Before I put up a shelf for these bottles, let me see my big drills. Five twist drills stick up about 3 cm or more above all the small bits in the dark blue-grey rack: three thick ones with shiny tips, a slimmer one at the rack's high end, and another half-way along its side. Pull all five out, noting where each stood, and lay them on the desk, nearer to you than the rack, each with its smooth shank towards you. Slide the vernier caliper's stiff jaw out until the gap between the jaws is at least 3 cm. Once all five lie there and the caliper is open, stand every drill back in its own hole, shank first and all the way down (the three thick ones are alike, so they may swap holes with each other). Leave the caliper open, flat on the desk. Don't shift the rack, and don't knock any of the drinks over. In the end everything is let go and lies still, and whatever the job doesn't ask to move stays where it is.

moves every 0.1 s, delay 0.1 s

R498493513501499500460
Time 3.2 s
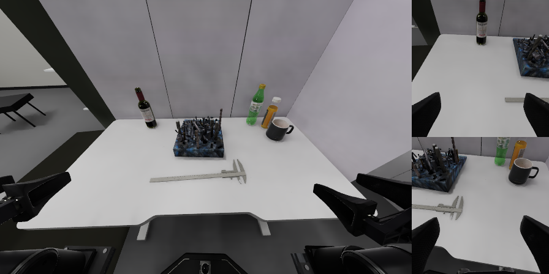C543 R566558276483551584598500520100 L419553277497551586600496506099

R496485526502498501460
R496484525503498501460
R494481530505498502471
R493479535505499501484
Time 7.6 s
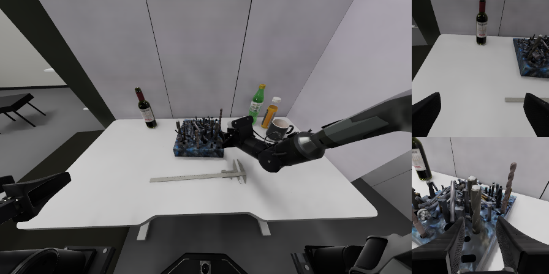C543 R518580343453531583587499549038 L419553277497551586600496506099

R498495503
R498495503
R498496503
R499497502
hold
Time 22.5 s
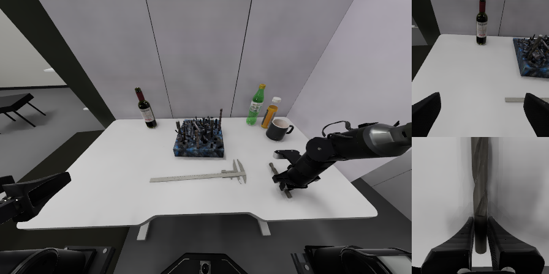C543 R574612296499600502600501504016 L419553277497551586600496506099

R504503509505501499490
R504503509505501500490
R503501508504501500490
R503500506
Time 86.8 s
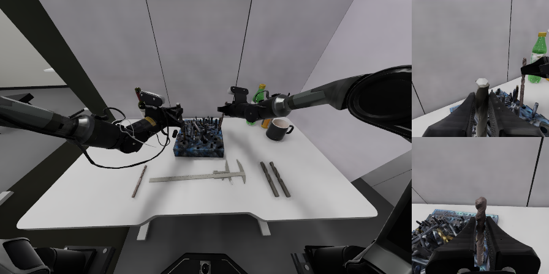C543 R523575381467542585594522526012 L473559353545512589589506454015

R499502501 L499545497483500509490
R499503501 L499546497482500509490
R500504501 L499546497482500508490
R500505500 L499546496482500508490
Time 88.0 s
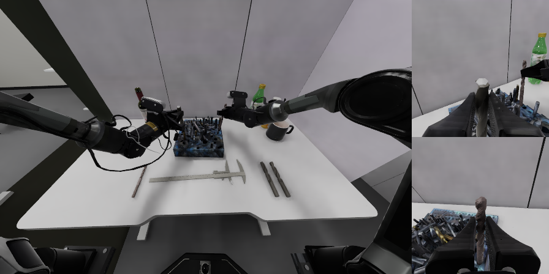C543 R522578381466537586594518529012 L473563353545508589589505455015

R493504492509495493490 L493549495484498504490
R492505492509495493490 L493549496484498504490
R495502495506496495490 L494547497483499505490
R496501496506497495490 L494547498482498505490
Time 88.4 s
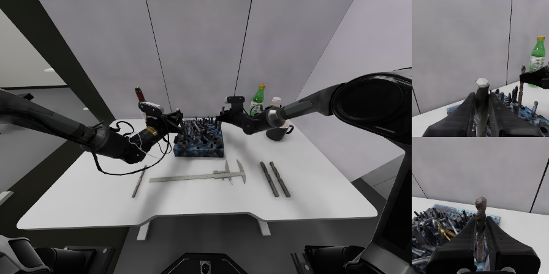C543 R520581378464533587593509535012 L473565352545504589589502455015

R495500495506497496490 L493548498483498505490
R495499496506497496490 L494549498482498506490
R496498496506497496490 L493550499482498506490
R496500496505498496490 L493551500482498506490
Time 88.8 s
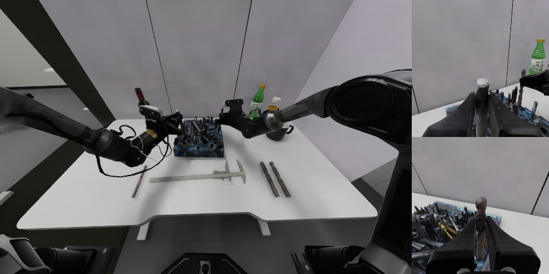C543 R519582377463530588593505537012 L472566351545502589589501455015

R496500497504498497490 L493549500482498506490
R497500498503499498490 L494545499483499507490
R498500499 L495543499483499507490
R498500499 L496543499483499507490
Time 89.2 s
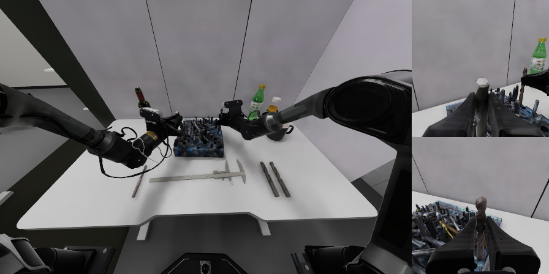C543 R519582377462529588592502539012 L472567352544502590590500456015

L495542499483499507490
L496542499483499507490
L496542499483499508490
L497542498483499508490
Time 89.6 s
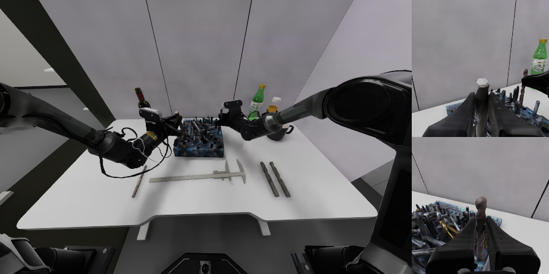C543 R519582377462528588592501539012 L471567352544501590590499456015

L497541498483500508490
L498540498483500508490
L498539498484500508490
L498538497484500508490
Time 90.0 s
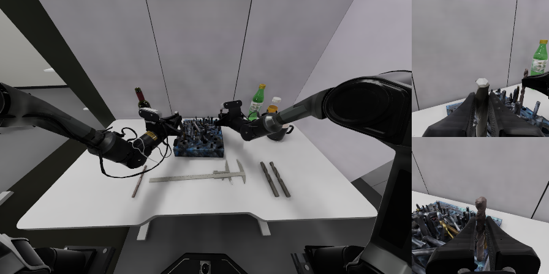C543 R518582377462528588592501539012 L471567352544501590590498456015

L498538497484500508490
R500500500500499500522 L499538497485500508490
R500500500500500500522 L499538497485500508490
R500499500500500500516 L498537497484500508490
R501494500 L499537497485500508490
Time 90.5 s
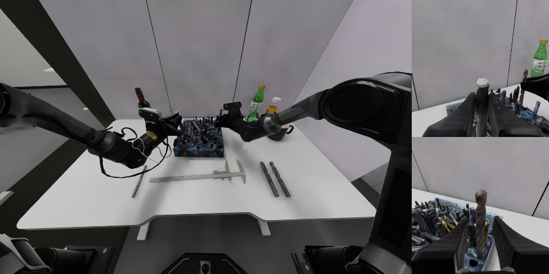C543 R518584376462529588592501539032 L471567352544501590590498456015

R500492501 L499538497485500508490
R501493501 L499538497484500508490
R501493501 L498537497485500508490
R506490488 L499529497485500508490
R511489475 L500520496485500508490
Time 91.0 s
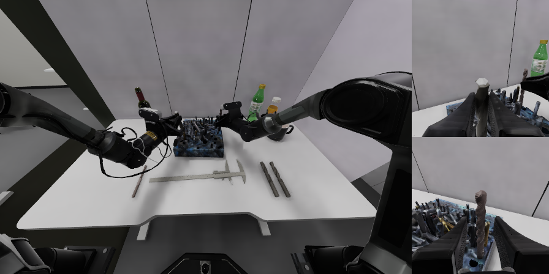C543 R519582375462529588592501539032 L471567352544501590590498456015

R515488465497499500500 L500516496484500508490
R516487463494499499500 L500511496486501508490
R514488466492499499500 L501507496488501506490
R515491465488499497500 L501496496492501504490
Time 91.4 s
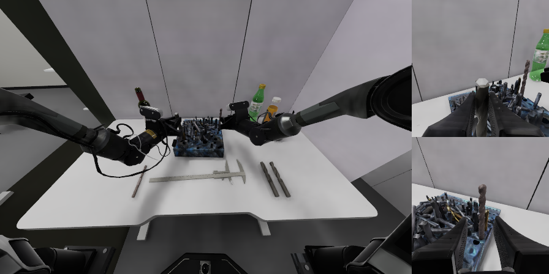C543 R523577363461533586591501541032 L471569352543512589590499457016

R516493463485499496500 L501491495494501503490
R515496468486499496500 L501489496495501502490
R515496467486500494500 L502487498495501503490
R515497467486501493500 L503485499495501504490
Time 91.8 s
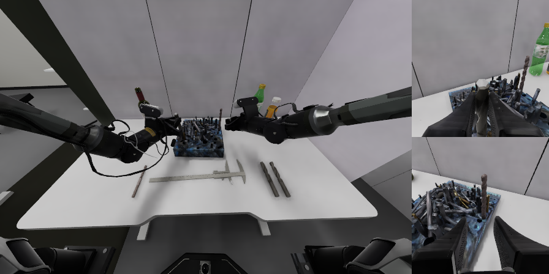C543 R527573352462547580591504542032 L470569351543518588590500456016

R514497469486501493500 L504484500495501504490
R512498472489500493500 L504485501496501504490
R509499476491500495500 L505486502497501504490
R507500480493500496500 L505486502498501503490
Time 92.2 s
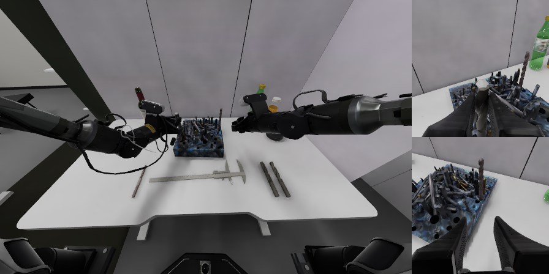C543 R532571343466558574591502540032 L471569351543524587590501456015

R505500484494500496500 L504486502498501503490
R504500486495500497500 L504487502498501503490
R503500488496500497500 L504487502499501503490
R503500490497501498500 L504487501499501503490
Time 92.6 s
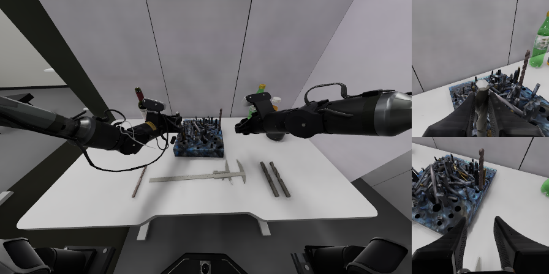C543 R534570338468563571592501540032 L471569352543527586589502455015

R503501490497501498500 L503487501
R503501490497500498500 L503487501
R503501492497500498500 L503487501499501502490
R502502495498500498500 L503488501
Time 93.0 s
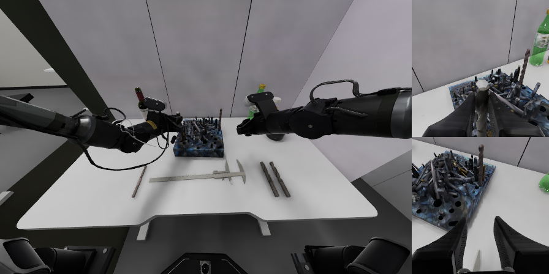C543 R535569336470565570592500540032 L472568353543528586589503455015

R500502497 L502490500
R500502498 L501495500
R500502499 L501497499
R500502499 L501498499
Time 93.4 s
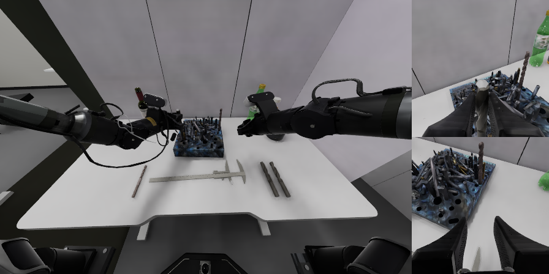C543 R535569335470565570592500540032 L472566353543529586589504455015

R500502499 L501498499
hold
hold
hold
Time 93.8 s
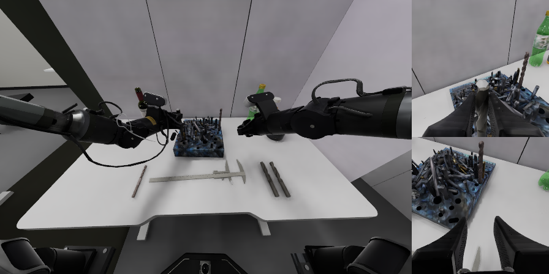C543 R535569335470566569592500539032 L472566353543529586589504455015

hold
hold
L501494501
L502489501
L502484501
